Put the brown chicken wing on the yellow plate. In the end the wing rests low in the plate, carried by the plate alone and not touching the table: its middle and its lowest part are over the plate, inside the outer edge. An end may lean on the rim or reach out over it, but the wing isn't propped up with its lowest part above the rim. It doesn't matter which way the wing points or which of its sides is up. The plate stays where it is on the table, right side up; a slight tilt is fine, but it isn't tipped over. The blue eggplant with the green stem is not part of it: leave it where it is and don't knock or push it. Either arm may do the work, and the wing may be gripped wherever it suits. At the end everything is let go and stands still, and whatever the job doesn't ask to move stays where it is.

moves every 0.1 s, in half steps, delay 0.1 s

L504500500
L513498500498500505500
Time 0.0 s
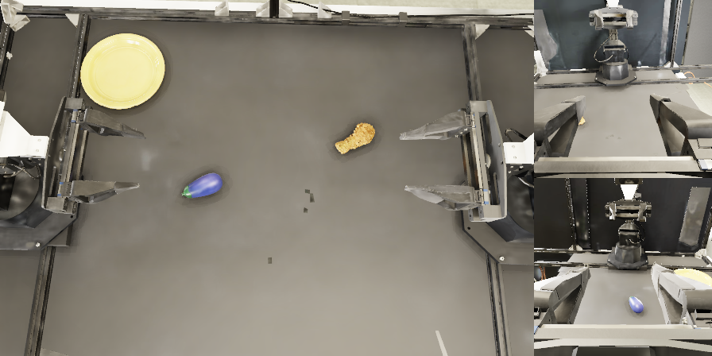C574 R543631293400491499500497600062 L457639298600496495495504400063

L529496499497500511500
L546488499495500516500
L564484498492500520500
L580484502491498522500
L593490506491496527500
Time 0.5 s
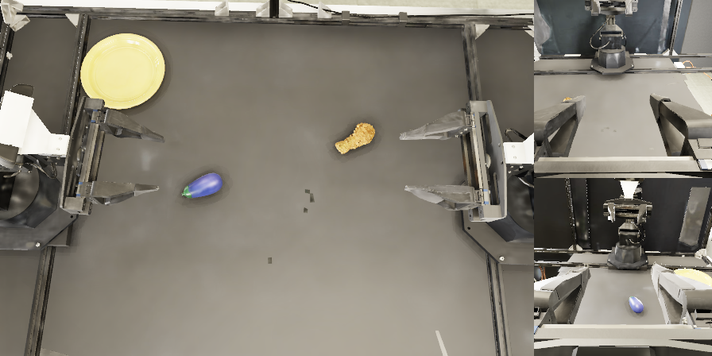C574 R543631293400491499500497600062 L464640297599508494494500400063

L606496513490492530500
L616504519490488532500
L624516526489486535500
L629524533489482535500
L630536539491478534500
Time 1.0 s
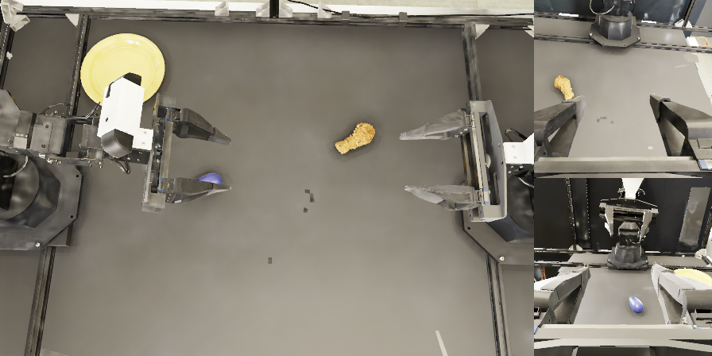C574 R543631293400491499500497600062 L488644298594535498500492400063

L629546546493476535500
L626556552497474533500
L619566560496470531500
L610574565498466530500
L597576567499466528500
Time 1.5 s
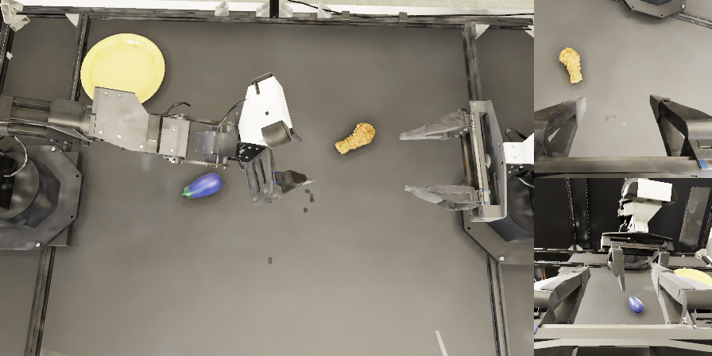C574 R543631293400491499500497600062 L515662305577563511522490403063

L586576566501466524500
L573572568503466519500
L561568566504468516500
L550556562504472512500
L540540556504474507500
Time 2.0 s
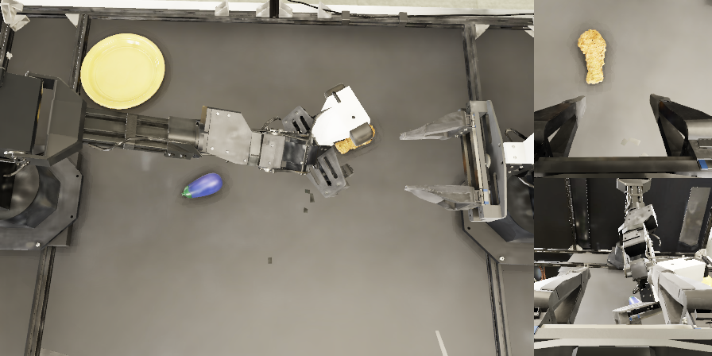C574 R543631293400491499500497600062 L530687315556578528546499411063

L533526551505476504500
L526508543504482500500
L520488530503488496500
L516468523501492493500
L514456518502496490500
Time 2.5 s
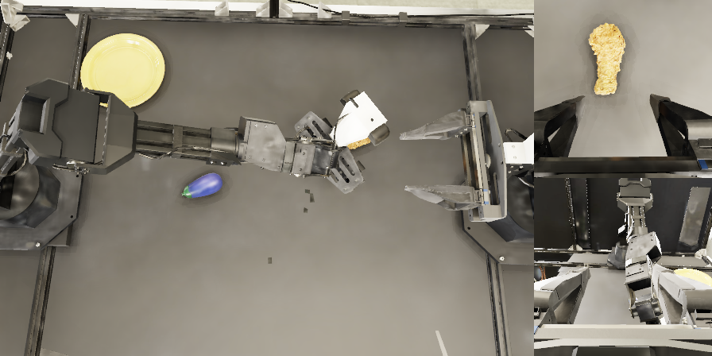C574 R543631293400491499500497600062 L534700321545582536556505417063

L511454517502496490500
L511454517502496490500
L510454515500496491500
L510454515500496491500
L509460513501498493500
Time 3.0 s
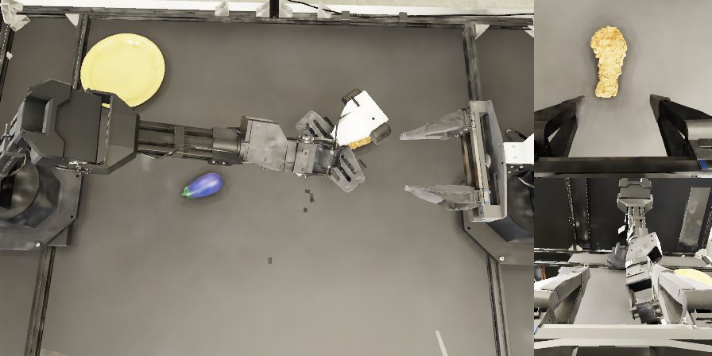C574 R543631293400491499500497600062 L535699322545581536557505418063

L507462510501498493500
L506470504
L503482501
L502490499
hold
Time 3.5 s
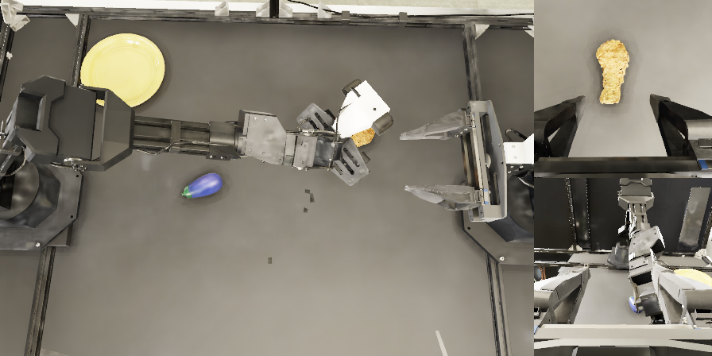C574 R543631293400491499500497600062 L536695323547580537558503419063

hold
hold
L505514509
L508530516
L515552526
L520574530
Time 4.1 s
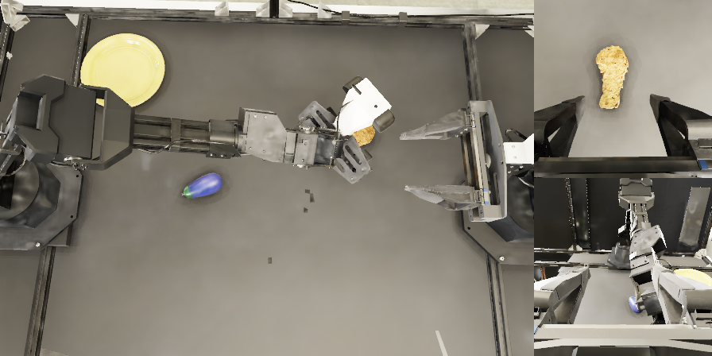C574 R543631293400491499500497600062 L537694324549579537558502419063

L523582531
L527580527
L523572522
L518562518
L507548510
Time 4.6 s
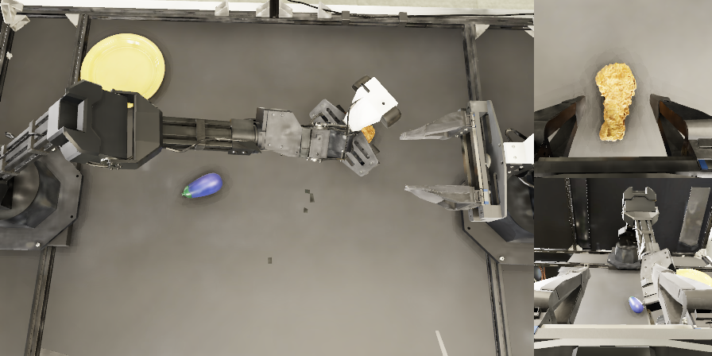C574 R543631293400491499500497600062 L543705330549579538559502419063

L501534502
L499526498
L496528497
L496528497
L495528498
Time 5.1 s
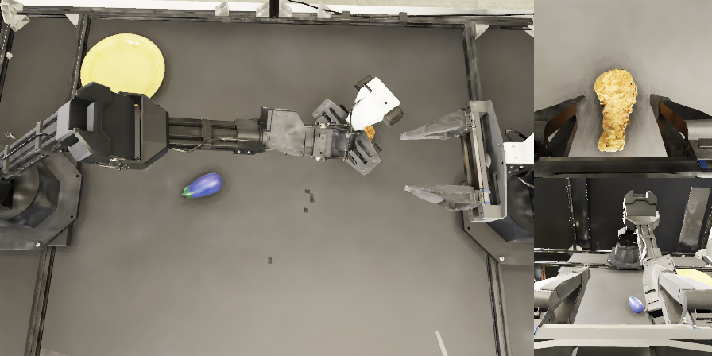C574 R543631293400491499500497600062 L544707331549579538559502419063

L496522497499500503494
L499512498499500503494
L498508501499500503487
L498504501500500500487
L500502500500500500487
